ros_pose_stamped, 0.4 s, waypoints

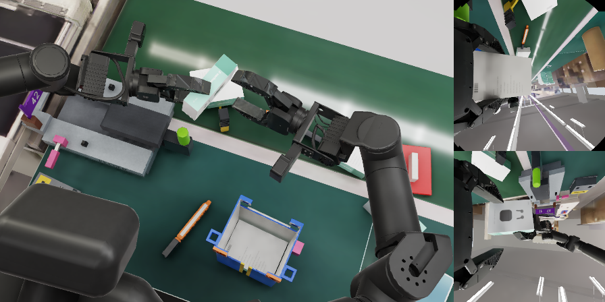R 492 -60 293, 18 98 -4, 1 3 100, 108. L 476 -34 255, 23 -96 -15, -16 -19 97, 98. Camera 51 -217 1200, 32 11 -94, 34 -94 0
right_pose: {position: {x: 0.4921, y: -0.0597, z: 0.2932}, orientation: {x: 0.069, y: 0.717, z: 0.692, w: 0.061}}
right_gripper: {position: 0.1080}
left_pose: {position: {x: 0.4765, y: -0.0340, z: 0.2545}, orientation: {x: 0.758, y: 0.013, z: 0.141, w: 0.637}}
left_gripper: {position: 0.0976}

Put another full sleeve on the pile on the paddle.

right_pose: {position: {x: 0.4951, y: -0.1058, z: 0.2773}, orientation: {x: 0.131, y: 0.739, z: 0.658, w: 0.064}}
left_pose: {position: {x: 0.4937, y: -0.0182, z: 0.2292}, orientation: {x: 0.801, y: -0.074, z: 0.163, w: 0.571}}
left_gripper: {position: 0.0933}
